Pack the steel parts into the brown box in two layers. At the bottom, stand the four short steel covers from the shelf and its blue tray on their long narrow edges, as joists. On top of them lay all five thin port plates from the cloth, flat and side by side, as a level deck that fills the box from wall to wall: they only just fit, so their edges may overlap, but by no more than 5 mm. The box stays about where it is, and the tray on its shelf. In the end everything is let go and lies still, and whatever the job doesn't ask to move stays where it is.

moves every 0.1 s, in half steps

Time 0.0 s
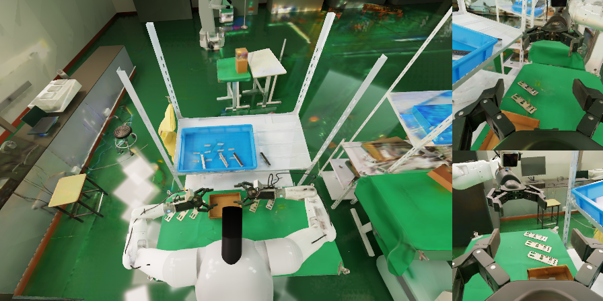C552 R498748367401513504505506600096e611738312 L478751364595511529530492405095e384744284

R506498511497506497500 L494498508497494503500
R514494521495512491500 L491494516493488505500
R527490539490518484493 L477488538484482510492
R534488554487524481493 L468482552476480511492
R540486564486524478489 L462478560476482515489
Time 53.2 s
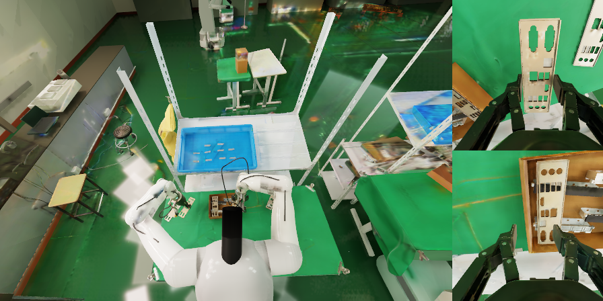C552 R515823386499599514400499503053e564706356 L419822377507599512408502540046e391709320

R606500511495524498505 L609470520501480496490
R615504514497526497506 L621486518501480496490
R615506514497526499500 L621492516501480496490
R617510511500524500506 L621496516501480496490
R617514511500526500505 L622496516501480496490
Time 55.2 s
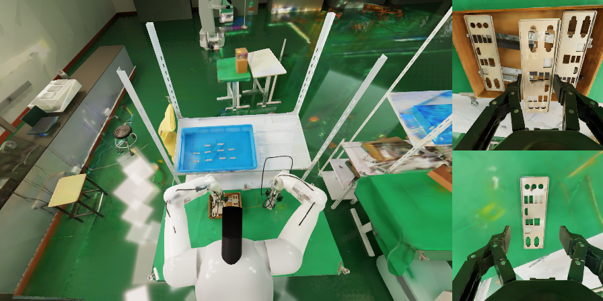C552 R576830393507599513412500548070e599709340 L481820384509598515401510494045e429709344

hold
hold
L502520499
L502542499
L499558496499500498490
L497556499
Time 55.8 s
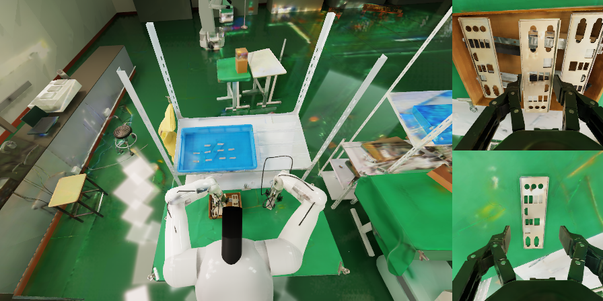C552 R576830393507599513412500548070e598709340 L482827384511598515401512494045e429713343

L494544500
L494532500
L489516500
L484508497
L487504498498500501514
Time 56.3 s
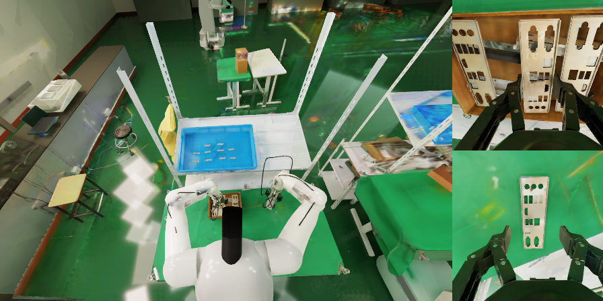C552 R576830393507599513412500548070e598709340 L481832384511598515401512494045e428717343

L491502499499500503508
L497502497500498500506
Le497510497
L494502500
L493504498
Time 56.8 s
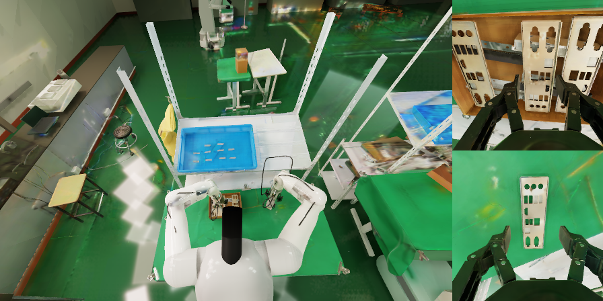C552 R576830393507599513412500548070e598709340 L480833383511598515401512494053e428718342

L496492501
L500480500
L511482500499500498460
L522490501501500496460
L527496499501500496460
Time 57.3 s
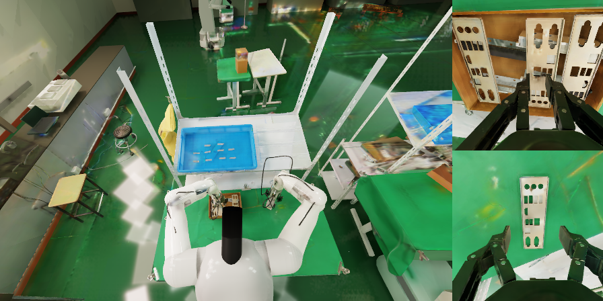C552 R576830393507599513412500548070e598709340 L482830384512598515401513493016e428717343

L533498499501502496476
L534500501500502494490
L532500501500500494500
L523508498
L518516498
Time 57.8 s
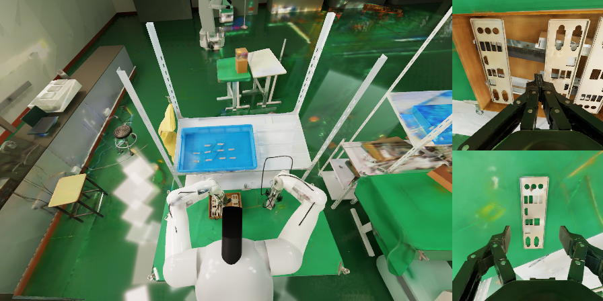C552 R576830393507599513412500548070e598709340 L488831384515598515402517493000e430718343

L510520499
L504520499e498526494
R505514507500500500496 L497512499e492522494
R507528514 L495506498
R509540518500500500489 L489500500
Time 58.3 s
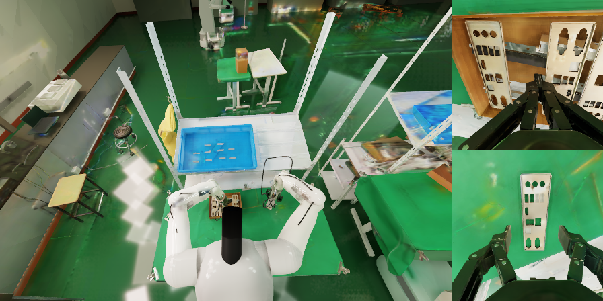C552 R577834395507599513412500548066e597711341 L488834384515598515402517494000e431721342

R507542519500500500491 L487500498
R508538516500502500494 L489500500
R501520510 L494500500
R499518504 L493500498
R499520504 L492500496
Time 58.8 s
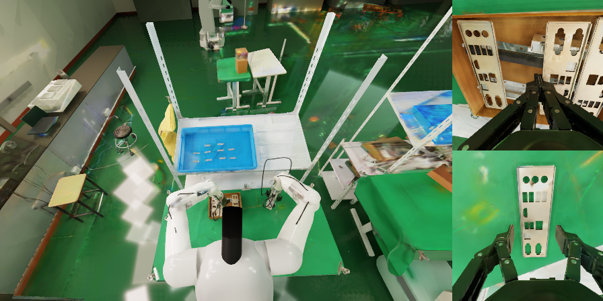C552 R578840397507599513413500549059e595715342 L486834384515598515402516494000e429721342

R501522502 L492500496
R499516504 L493500498
R501512502 L491500499
R501510502 L489500498
R501508502 L491500499
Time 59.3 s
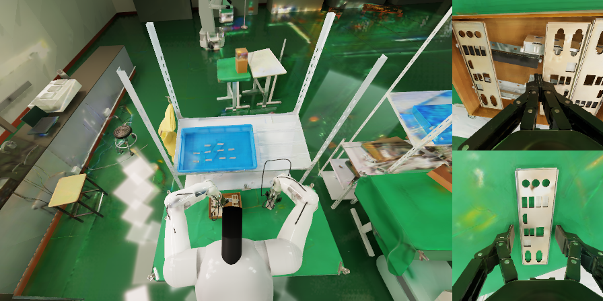C552 R578844397507599512413500549059e593717342 L483834383515598515402516494000e426721341

R501504504500498500460 L491500499
R501502504500498500460 L491498499
R498502505503500501460 L493498498
R497500503503500501460
R501500502500500500460
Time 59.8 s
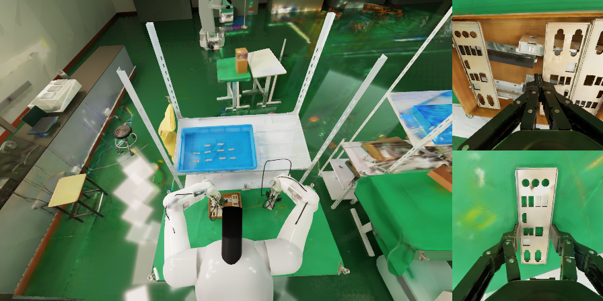C552 R578844397507599512412500548046e594717342 L482834383515598515402516494000e425721341

R501500502500500500460
hold
hold
hold
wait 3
L502480499
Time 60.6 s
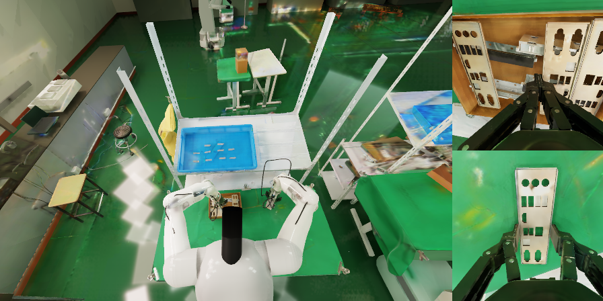C552 R578844398506599512412500548046e594717342 L482833383515598515402517494000e424721341

L504460501
L499440503501502497514
L492432501501502497506
R502476499 L466448499501504502506
R502452499 L450466497501508502500
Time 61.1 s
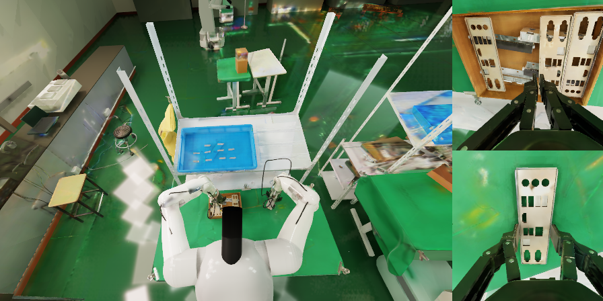C552 R579841397507599512412500548046e594715342 L478821383516598515401517497005e419714340

R486422503501498502490 L419488488499512504513
R472404499501496502490 L400496489499514504513
R444414497501492504490 L389502487499516504520
R425432493502488506490 L387502487499516504514
R400460487502482506490 L389500487501516504520
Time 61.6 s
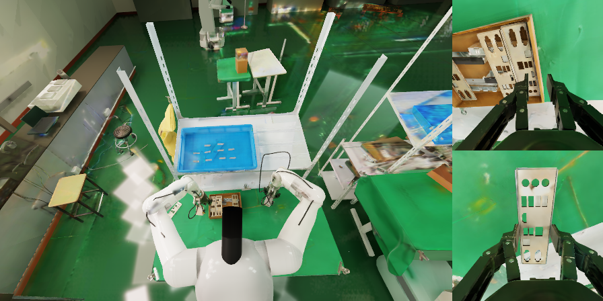C552 R568823395505599513410499543046e595706343 L453820379514598512402512513029e404712331

R381476487502478506490 L390500488501514504514
R371490484500476506490 L389502487501514504519
R374494486501476508490 L390502488504514505513
R373496484500476506490 L389506487504514505516
R371498482498476507490 L390510488501514504510
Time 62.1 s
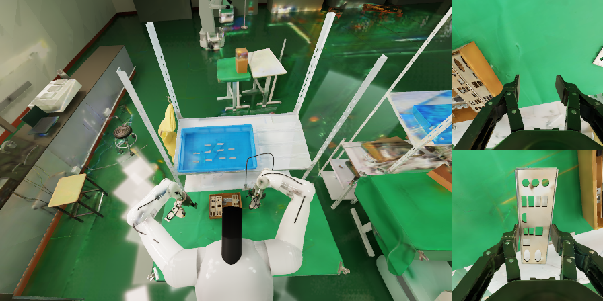C552 R539821391497599513403494525046e584705349 L425821376511599513405507530055e390712319

R371498482500476506490e434516528 L391514486501514504511
R372498480500478506490 L393514485501514504506
R374498479502478506490 L391518486499514504506
R374498479503478508490 L392520490501514504500
R376498480503478509490 L400520487501514504505
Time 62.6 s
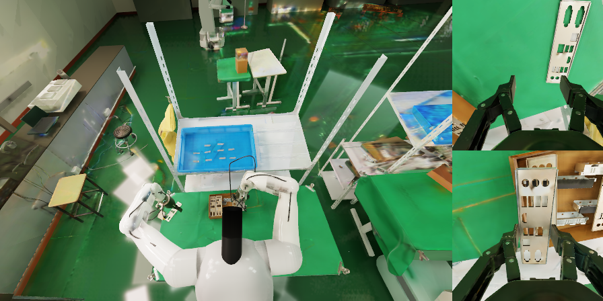C552 R509821386490599513401489506046e568708355 L397826373509599512411503545065e385713312

R376498480503478509490 L402520486501512504500
R404498486502484506490 L425514493501508502500
R426498488501488504490 L445512494501506502500
R462498494501494502490 L479506501
R482498496
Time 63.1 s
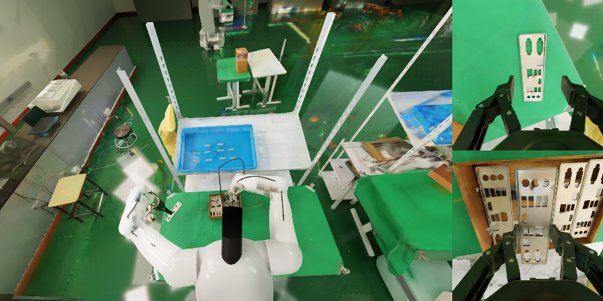C552 R491821383485598514401486496046e557709356 L382829370507599511414500551068e384715311

R494498500 L506498506
R493498498 L504498505
R493498498 L504498505
R493498498 L503498503
R496498499
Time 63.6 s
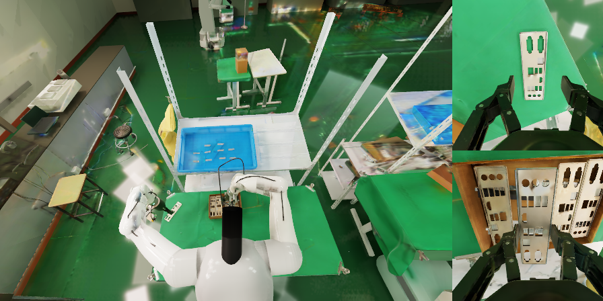C552 R491821383485598514401485496046e557709356 L382829371508599512414501551068e384715311

hold
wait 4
R500522500
R498544501
R503558501500498500490
R501558502
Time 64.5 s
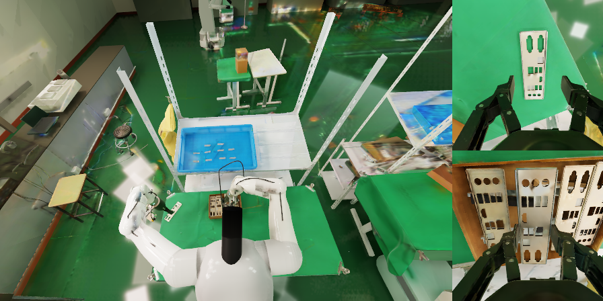C552 R490828383484598513401485495046e556714356 L382829371508599512414501551068e384714311

R503544501
R503530501
R507514502
R513506502
R511502502500500500514
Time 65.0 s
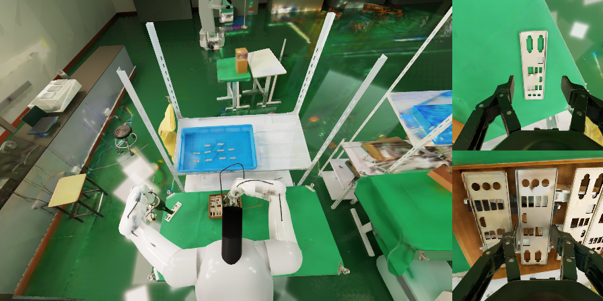C552 R491834383484598513401485495046e557718355 L382829371508599512414501551068e384714311

R509502501500500500508
R504502501500500500507
R504502499
hold
hold
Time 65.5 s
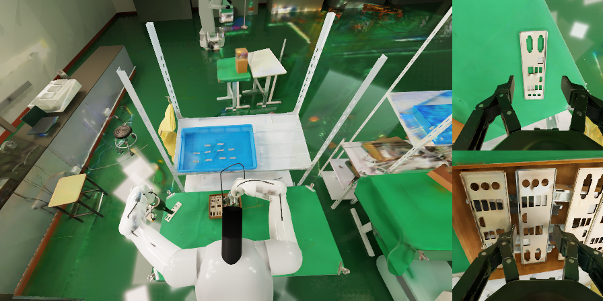C552 R492834383484598513401485494053e558718355 L382829371508599512414501551068e384714311

R503492501
R501480502
R490480501501500502460
R478488499499500504460
R471496497500500506460
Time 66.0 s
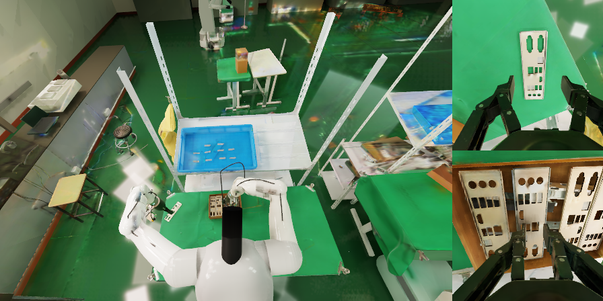C552 R490832383483598513402483495018e557717355 L382829371508599512414501551068e384714311

R468498499500502506476
R468500499500500506489
R466498499500500506500e495518498
R477508500
R487516498499500503500
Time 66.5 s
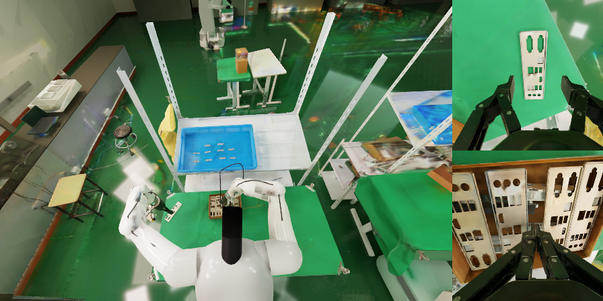C552 R484833383478597513402479495000e556720355 L382829371508599512414501551068e385715311

R496520499 L507514508
R496520501 L514528514500498500500
R503512503 L522542520499498498489
R507504502 L522544520499498498489
R507500502 L521540516498500501492
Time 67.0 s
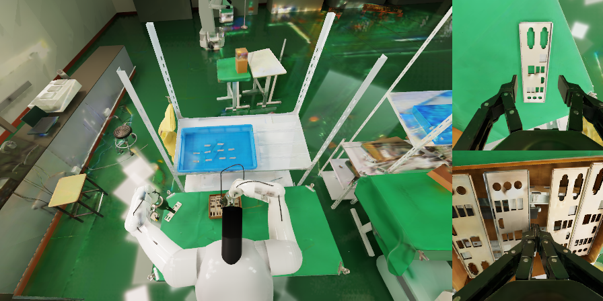C552 R484836383478597513402478496000e556722354 L385836375508599512413501549059e388719315

R511500500 L514534510
R513500502 L506530504
R515500501 L501526497
R508500499 L506518500
R508500499 L504512501
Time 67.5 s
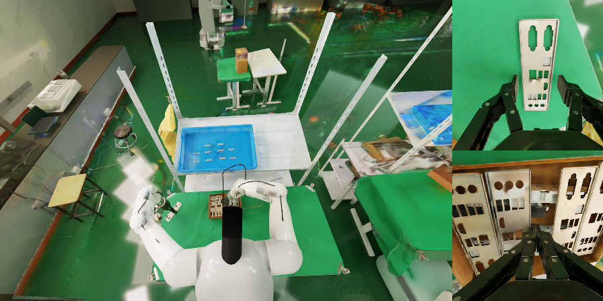C552 R486835383478597513402478496000e559722354 L386842376507599512413501550058e391722318

R513500500 L504510501
R515500501 L504512499
R515500501 L504508499499500498460
R515500499 L502504499500500500460
R508500499 L504502499500500500460
